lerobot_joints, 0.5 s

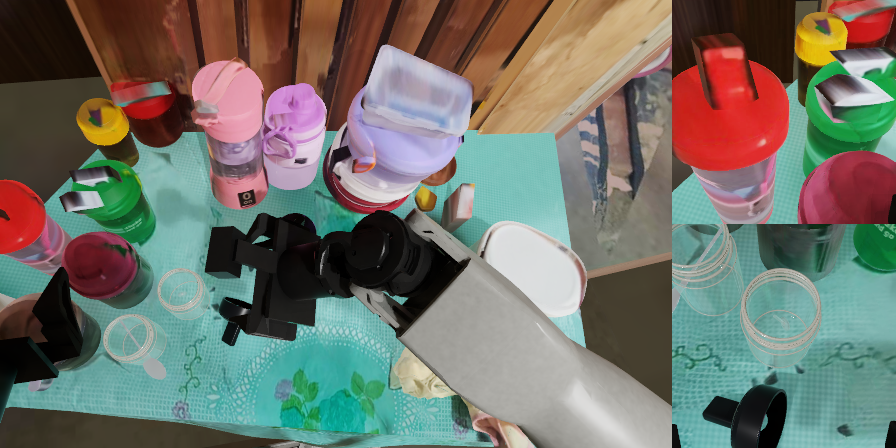R joints -10 -32 41 110 6 -43 49, 429 33 152, 13 64 -76, 98 -18 2, 84. L joints -31 3 4 -125 4 27 1, 438 259 191, 92 2 -40, 2 -100 0, 89. Camera 309 18 646, 35 -20 -92, -13 -98 16
{"right_j1.pos": -10.3, "right_j2.pos": -31.6, "right_j3.pos": 41.5, "right_j4.pos": 110.3, "right_j5.pos": 6.2, "right_j6.pos": -43.4, "right_j7.pos": 49.5, "right_grip.pos": 94, "left_j1.pos": -31.4, "left_j2.pos": 3.1, "left_j3.pos": 3.7, "left_j4.pos": -124.8, "left_j5.pos": 4.2, "left_j6.pos": 26.8, "left_j7.pos": 0.7, "left_grip.pos": 99}

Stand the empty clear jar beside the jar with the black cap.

{"right_j1.pos": -13.4, "right_j2.pos": -30.1, "right_j3.pos": 44.0, "right_j4.pos": 107.5, "right_j5.pos": 8.8, "right_j6.pos": -42.4, "right_j7.pos": 53.4, "right_grip.pos": 94, "left_j1.pos": -31.4, "left_j2.pos": 3.1, "left_j3.pos": 3.7, "left_j4.pos": -124.8, "left_j5.pos": 4.2, "left_j6.pos": 26.8, "left_j7.pos": 0.7, "left_grip.pos": 99}
